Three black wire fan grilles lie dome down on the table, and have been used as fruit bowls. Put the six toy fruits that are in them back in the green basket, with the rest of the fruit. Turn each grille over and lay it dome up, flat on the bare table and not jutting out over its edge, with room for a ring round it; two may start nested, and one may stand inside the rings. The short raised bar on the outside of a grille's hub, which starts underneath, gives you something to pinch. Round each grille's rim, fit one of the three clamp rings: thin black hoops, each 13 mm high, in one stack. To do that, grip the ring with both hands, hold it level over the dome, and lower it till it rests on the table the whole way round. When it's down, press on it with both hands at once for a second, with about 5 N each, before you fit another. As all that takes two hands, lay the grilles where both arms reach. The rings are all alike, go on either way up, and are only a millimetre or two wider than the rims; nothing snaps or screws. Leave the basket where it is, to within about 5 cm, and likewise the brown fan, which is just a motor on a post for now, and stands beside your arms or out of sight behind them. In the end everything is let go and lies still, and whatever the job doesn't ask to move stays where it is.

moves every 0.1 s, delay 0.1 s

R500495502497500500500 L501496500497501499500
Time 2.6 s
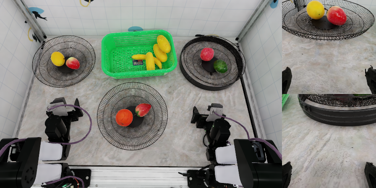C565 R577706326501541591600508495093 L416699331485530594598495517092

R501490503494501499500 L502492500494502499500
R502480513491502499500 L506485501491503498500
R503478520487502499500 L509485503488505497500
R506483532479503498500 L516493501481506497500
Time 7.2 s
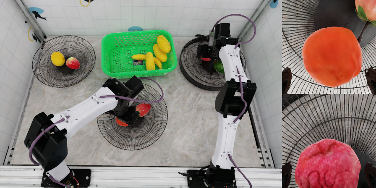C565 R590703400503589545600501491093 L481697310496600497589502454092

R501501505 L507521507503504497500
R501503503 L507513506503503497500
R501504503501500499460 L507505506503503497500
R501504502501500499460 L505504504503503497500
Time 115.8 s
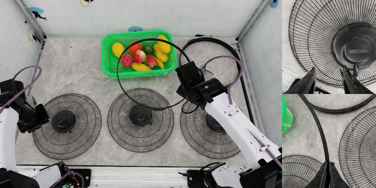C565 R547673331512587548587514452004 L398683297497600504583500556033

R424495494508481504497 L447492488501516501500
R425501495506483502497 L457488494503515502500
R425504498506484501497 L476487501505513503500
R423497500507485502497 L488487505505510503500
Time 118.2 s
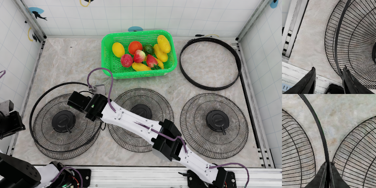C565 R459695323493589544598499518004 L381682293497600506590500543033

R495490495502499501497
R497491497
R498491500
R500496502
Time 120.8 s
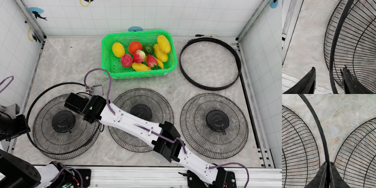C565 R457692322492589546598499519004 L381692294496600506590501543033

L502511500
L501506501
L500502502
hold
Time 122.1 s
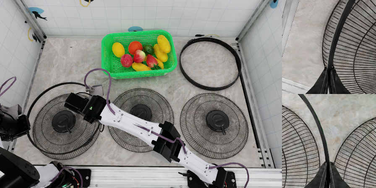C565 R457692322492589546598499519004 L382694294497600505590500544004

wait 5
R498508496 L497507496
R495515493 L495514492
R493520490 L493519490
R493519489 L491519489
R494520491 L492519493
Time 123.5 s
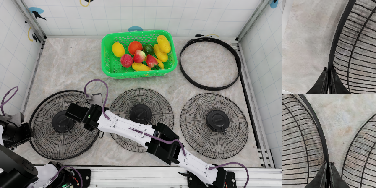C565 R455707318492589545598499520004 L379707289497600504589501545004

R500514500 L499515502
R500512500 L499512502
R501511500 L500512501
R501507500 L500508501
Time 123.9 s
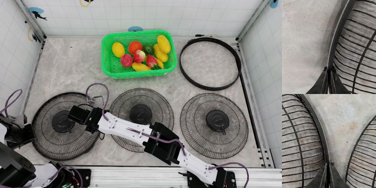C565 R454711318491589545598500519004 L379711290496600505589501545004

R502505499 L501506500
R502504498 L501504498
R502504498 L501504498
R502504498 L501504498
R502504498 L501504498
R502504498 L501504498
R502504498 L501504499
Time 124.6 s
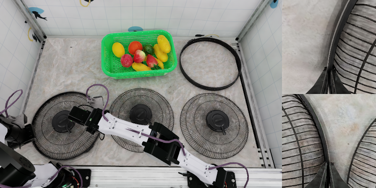C565 R454711318491588546598500519004 L379712290496600506589501545004

R502504498 L501504499
R502504498 L501504499
R502504498 L502504499
R502504498 L502504498
R502504498 L502504498
R502501499500500500514 L501501499499501499514
R501499499500500500507 L501498499499501499506
R501498499 L501498499
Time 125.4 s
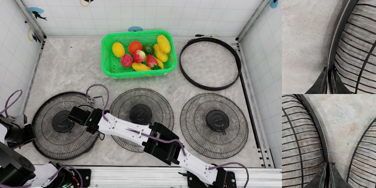C565 R455711318493588547598498519012 L378712289495600506589502545013

R497499498 L504498500
R498497499 L503497500
R498495499 L503495500
R498495498 L503495500
R498495499 L503495500
R498495499 L503495500
R498495499 L503495500
R498495499 L503495500
R498495499 L502495500
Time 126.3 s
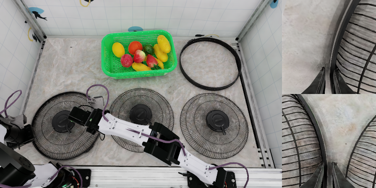C565 R455711318492588547598499519010 L378712289496600506590501544010

R498495499 L502496500
R498496499 L501497501
R498495499 L500498502
R497495499 L499498502
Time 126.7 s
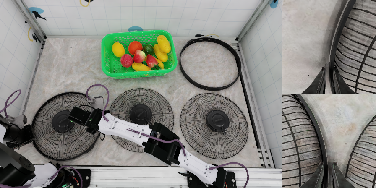C565 R455711318492588547598499519010 L379711289497600505590500544010

R498496500 L499499503
R498496500 L499499503
R499498500 L499499503
R499498500 L499499503
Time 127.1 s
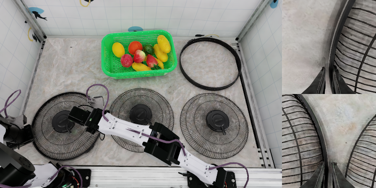C565 R455711318492588546598499519010 L379711289497600505590500544010

R499498500 L499499503
R499498500 L499499503
R499497500 L499499502
R499498500 L499499502
R499498500 L499499502
R499498500 L499499502
R499498500 L499499502
R499498500
R499497500500500500490 L499500501500500500490
R499496501500500500490 L499500501500500500490
R500499502 L499502499
R500505502 L501505497
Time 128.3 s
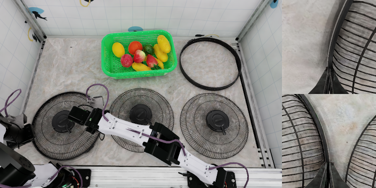C565 R454710318492589546598499519003 L379711290498600505590500544001

R499510502 L503508494
R498514503 L506511492
R498514503 L506511492
R498514503 L506510491
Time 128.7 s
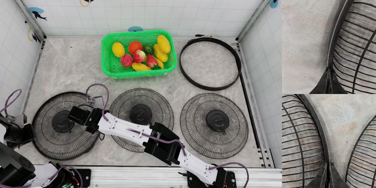C565 R454710318492589546598499519003 L379711290497600506590500544000

R498514503 L506509492
R498514503 L506510491
R498514503 L506509492
R498514503 L506509492
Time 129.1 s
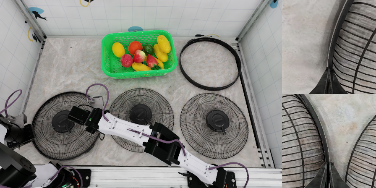C565 R454710318492589546598499519003 L379711290496600507590501544000

R498514503 L506509492
R498512503 L506509492497500498500
R499511502 L506509492497500497500
R499511502 L506509492497500497500
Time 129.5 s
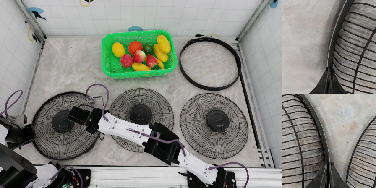C565 R454711318491588546598499519003 L379711290494600508590501544000

R499511502 L506509492497500497500
R499510502 L507509492497500497500
R499510502 L507509492497500497500
R499511501 L507509492497500497500
R499511501 L507509492497500497500
R499511502 L506509492497500497500
R499511502 L507509492497500497500
R499511502 L507509492497500497500
R498512502 L507509492497500497500
R498514502 L507509492497500497500
R498516502 L508509492497500497500
R498518503 L508509492497500497500
R498518503 L508509492497500497500
R498518502 L508509492496500496500
R497518501 L509509492496500496500
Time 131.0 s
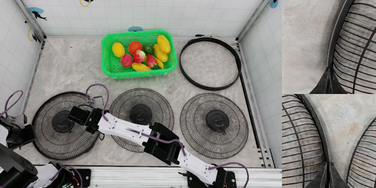C565 R454711318491588546598499520003 L379711290494599508590502544000

R497518501 L508509492496500496500
R498518502 L508509492496500496500
R498518502 L508508492496500496500
R498518502 L509508492496500496500
R498518501 L509508492496500496500
R498518501 L508508492496500496500
R498518501 L508508492496500496500
R498518501 L509508492496500496500
R498518501 L509508492496500496500
R499509500 L505505496496500496500
R501500499 L501501499496500496500
R501500499500500500514 L501501499496500496514
R501501500500500500512 L501501499497500496512
R501501500500500499509 L501500499497500497508
R499501496 L504499501499500496500
R499501495 L504499501499500496500
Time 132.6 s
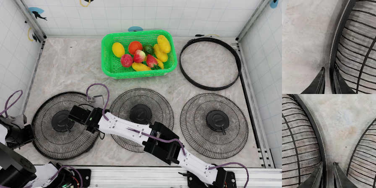C565 R455711319492588548598499518014 L378712289494600506590503544011

R499501495 L504499501499500496500
R499488495 L504490500499500497500
R499475495 L504481500
R507466499497497498500 L504469500
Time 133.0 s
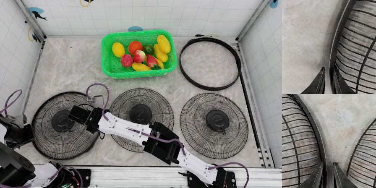C565 R454710319492588547598499519014 L378710289496600504590501544011

R517458503495495496500 L503459500
R541457511493492491505 L501458501
R561451520492489488505 L499460500
R582446530492487487508 L499473498
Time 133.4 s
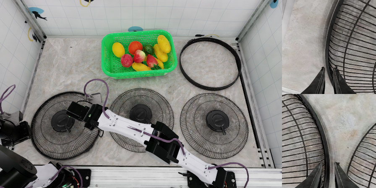C565 R457706321491591541597498524018 L379701290499600505590498543011

R592441532493485487506 L499483497
R593445529493482488507 L498488498501500503500
R591454523492479488505 L495489500502500504500
R591465517491477488507 L493489502502499505500
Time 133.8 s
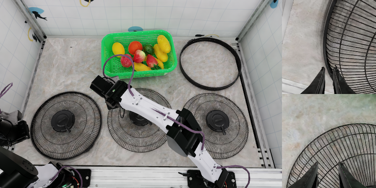C565 R483694336495594535594492534027 L381699289502600503590497543011

R592471514491476488505 L492489502502499506500
R593475512490476489507 L492490502502500506500
R591475511491475491505 L494493501501500504500
R591479508490474492500 L495497500
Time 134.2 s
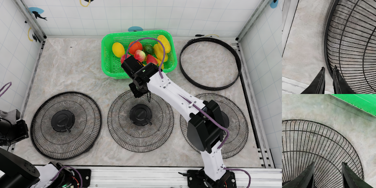C565 R510692346498596526586488549036 L380696290499600506590498543011

R590482505490473492500 L496500499
R589486501489472493500 L498501498
R588489498488471493500 L498501498
R587492495487471495500 L499501499
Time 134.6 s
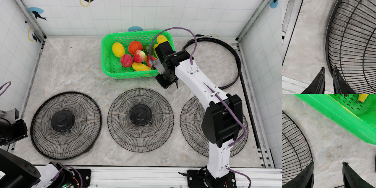C565 R538692355500598519575487565036 L379696290498600506590499543011

R585495494486470495500
R580499494485471497500
R575504495484471498500
R559506491484474499500
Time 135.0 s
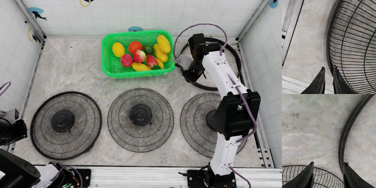C565 R566694360501599511559490580036 L379696290498600506590500543011

R546504485485477500500
R524496480488483501500
R508491478490488502500
R500489478492492502500
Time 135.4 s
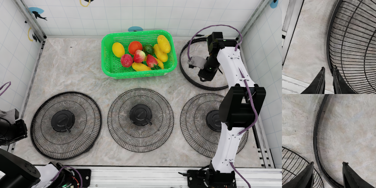C565 R578697362502600505547495588036 L379696290498600506590500543011

R499489480493494502500
R500491480493496502500
R500490480493497502500
R499490481493498501500
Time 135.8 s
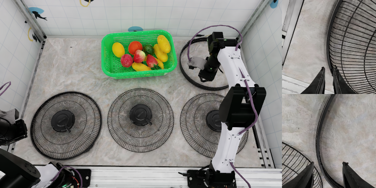C565 R578697361500600503543497590036 L379696290498600506590500543011

R499491484495499501500
R500492488496499500500
R500494491
R500494495
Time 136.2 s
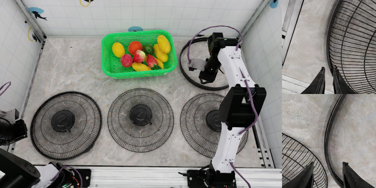C565 R577696357500600498542502591036 L379696290498600505590500543011

R501494499
R501494501
R501494502
R501495502
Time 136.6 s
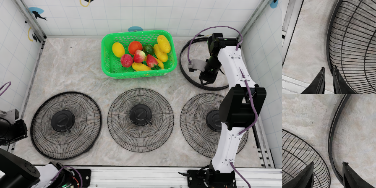C565 R577696356500600497542503591036 L379696290498600505590500543011

R501495501
R501497501
hold
hold
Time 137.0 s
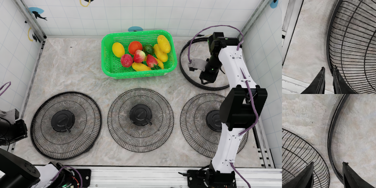C565 R577695356500600498542502591036 L379696290498600505590500543011

R501502501
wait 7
R502513502
R503525502
R503534502
R503536502
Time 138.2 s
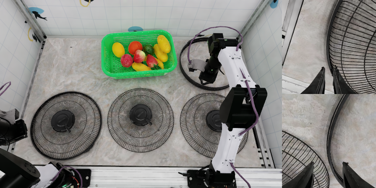C565 R578699356500600497542503591036 L379696290498600505590500543011

R503532504
R502532504
R502526503
R502518503
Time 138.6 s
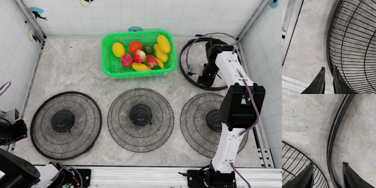C565 R578706356500600499542501591036 L379696290498600505590500543011

R502514502
R502513499
R502514498
R502514497
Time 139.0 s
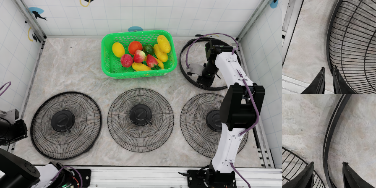C565 R578706358500600501542500591036 L379696290498600505590500543011

R502512497
R502511497
R501509498498500500463
R500508498498500500463
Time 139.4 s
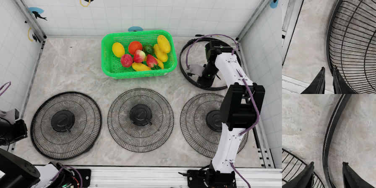C565 R578708357500600500542500591014 L379696290498600505590500543011

R500505498498500500486
R500503498
R500503498
R500502498
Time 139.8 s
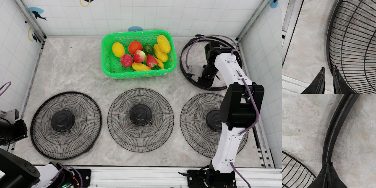C565 R578709358500600500541500591000 L379696290498600505590500543011

R500502498
R500501498
R500500498
R499499497
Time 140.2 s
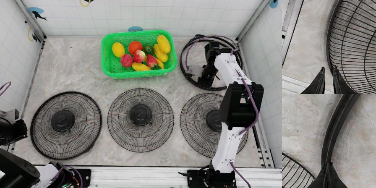C565 R578709358500600499541500591000 L379696290498600505590500543011

R499499497
R499499497
R499499497
R499499497
R499498498
R499499498
R499499498
hold
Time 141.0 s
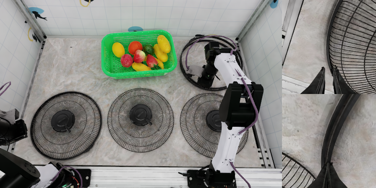C565 R578709357500600499541501591000 L379696290498600505590500543011

hold
hold
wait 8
R500499501501500500514
R500499501501500500510
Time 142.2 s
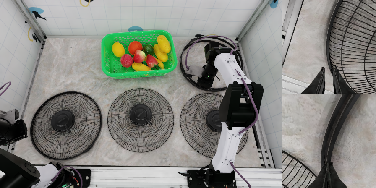C565 R578709357500600497542502591003 L379696290498600505590500543011

R500499502501500500506
R500499503
R500499503
R500499503
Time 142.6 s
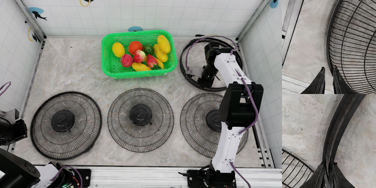C565 R578709356500600497542503591010 L379696290498600505590500543011

R500499503
R499499502502500500514
R499499501502500500514
R499500501502500500508
R498499503503500500500
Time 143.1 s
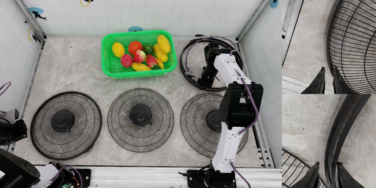C565 R578711355500600495542505591023 L379696290498600505590500543011

R499499505504500500500
R499498505504500500500
R500496506504500500500
R500494507504500500500
